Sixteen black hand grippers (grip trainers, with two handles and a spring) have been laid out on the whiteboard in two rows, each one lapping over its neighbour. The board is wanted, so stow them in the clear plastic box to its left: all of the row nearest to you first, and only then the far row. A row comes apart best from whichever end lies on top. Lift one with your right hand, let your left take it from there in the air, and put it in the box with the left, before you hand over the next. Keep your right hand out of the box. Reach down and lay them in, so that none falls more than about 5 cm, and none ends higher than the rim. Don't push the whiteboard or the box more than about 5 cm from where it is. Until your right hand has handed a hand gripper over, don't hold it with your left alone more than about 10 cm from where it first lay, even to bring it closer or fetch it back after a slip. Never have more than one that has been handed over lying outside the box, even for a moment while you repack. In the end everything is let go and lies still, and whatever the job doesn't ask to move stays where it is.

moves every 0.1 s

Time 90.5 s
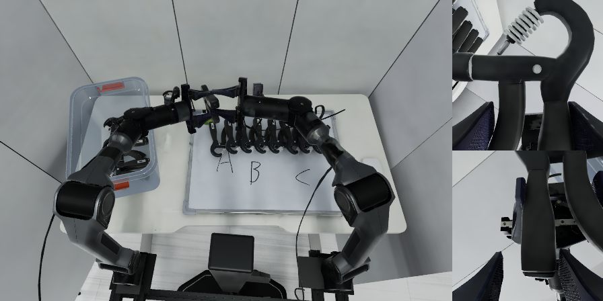C562 R489649366404510524494582443046 L489663375586523545493417555059

R500503500 L502494495
R500503500 L502494495
R500503500 L501495496
R500503500 L501495497
R504502499 L495495496
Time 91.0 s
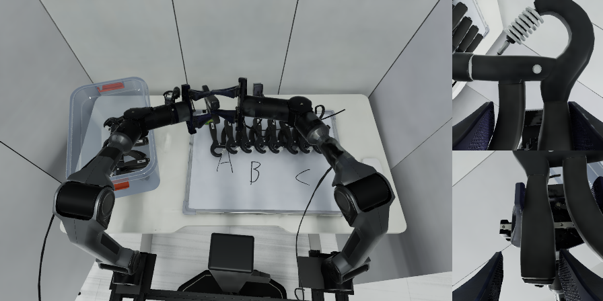C562 R489649366404510524494582443046 L490662374587522544494416555059

R508501498 L489495495500500501490
R518503498502501498500 L474497494497499506490
R527507498503502496500 L460499494494498511490
R540516501506504491500 L441504496489494521490
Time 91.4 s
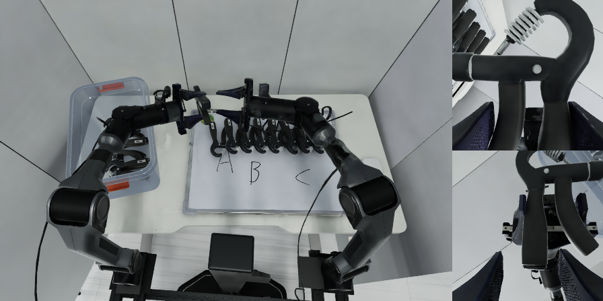C562 R495650365404512526496584445046 L481660372585529543499418557059

R548523503509506487500 L428507499486490528490
R556533506512508481500 L417511503483482534490
R559539509515508476500 L411515505481476537490
R561544511516508472500 L409518507480470538490
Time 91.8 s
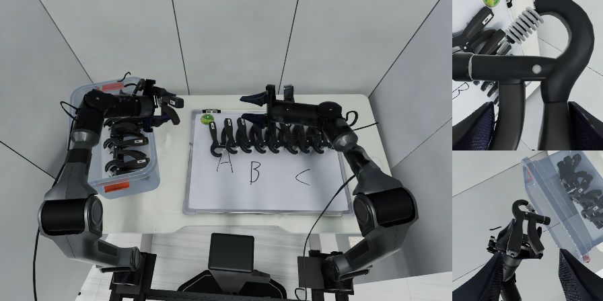C562 R513658366410527535510590457046 L456663373560564547516432572058

R563546513516508471500 L409519507480466537490
R564548514516507470500 L412521507482462535490
R566548515515506469500 L414525509484460534490
R566547515514504468500 L420529510486462533490
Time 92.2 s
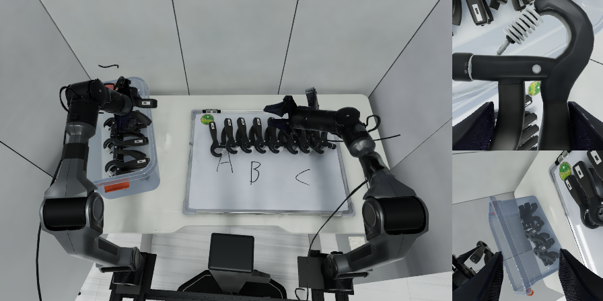C562 R530670369422545544534589469046 L432667373517587546510452587058

R566546515512503468500 L424530510488464532490
R566546514511500468500 L437539509487472527490
R566547514510499468500 L448547509486478522490
R567549514507497468500 L464563507482488513490
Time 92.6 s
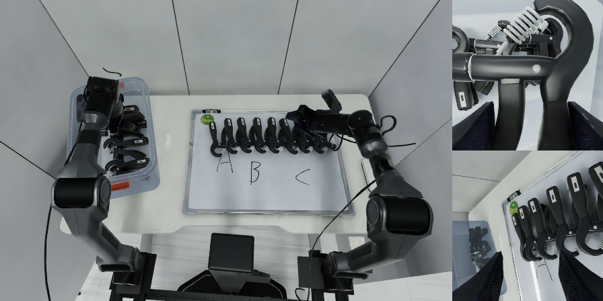C562 R554684373443564551566573482046 L410682375474593527490470595058

R567552514505496468500 L475574506479494506490
R566552513503494469500 L482579503479498500490
R565549514503492469500 L483579501480499498490
R558541513502492473500 L487567501485500497490
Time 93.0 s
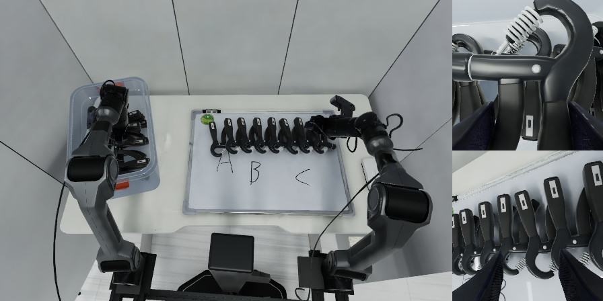C562 R571698375460577550585551489046 L405704375472596505487491599058

R552535512502493477500 L491557502489501498490
R538525509501494483500 L495540504495501499490
R529519508501496488500 L496529505
R517512506501498493500 L497520506
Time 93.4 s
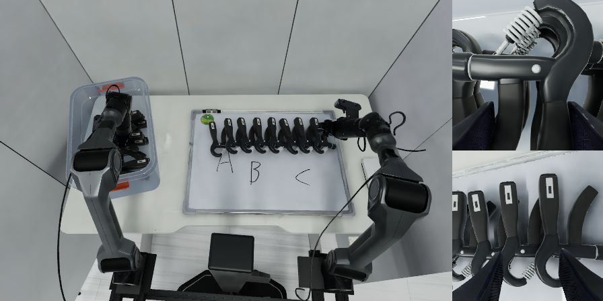C562 R585706377473584547595533497046 L404719374474597494487502599058

R511508505501500496500 L497516505
R507506504 L497513504
R506505504 L496510503
R506505504 L496508502
